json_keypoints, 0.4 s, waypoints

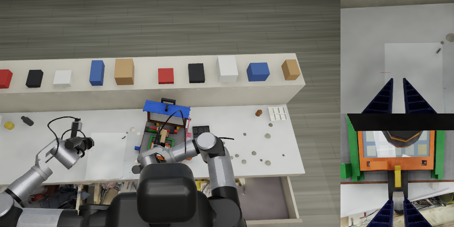R 271 29 85, 26 -7 -96, -22 -98 1, 16. L 395 377 195, 52 -1 -86, -2 -100 0, 18. Camera -1 -26 1341, 42 -2 -91, -4 -100 1
{"right": {"points": [240.8, 37.1, 200.3, 275.4, 46.8, 84.4, 267.5, 11.5, 84.7]}, "left": {"points": [332.7, 378.1, 297.9, 394.3, 358.1, 195.1, 395.0, 396.0, 195.2]}}

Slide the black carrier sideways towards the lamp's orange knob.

{"right": {"points": [232.1, 30.3, 199.4, 265.9, 37.5, 83.3, 258.8, 6.3, 83.8]}, "left": {"points": [332.8, 377.8, 298.0, 394.5, 357.3, 195.3, 395.2, 396.3, 195.3]}}
